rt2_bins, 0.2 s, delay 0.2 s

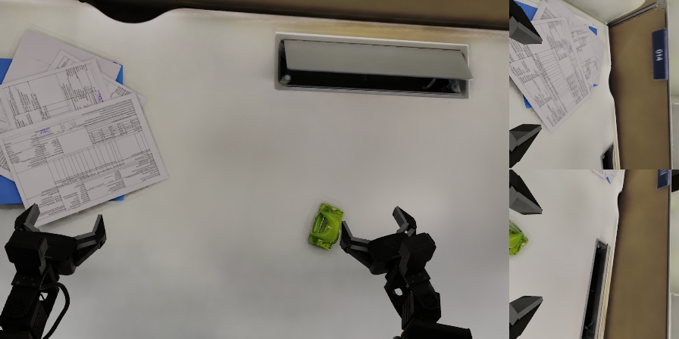R 264 -333 154, 79 21 -57, 26 -96 0, 107. L 263 235 150, 82 -11 -57, -15 -99 -2, 107. Camera 268 -8 950, 9 -12 -99, 2 -99 12

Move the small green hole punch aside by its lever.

0 122 132 121 126 137 112 48 128 128 128 128 128 128 0
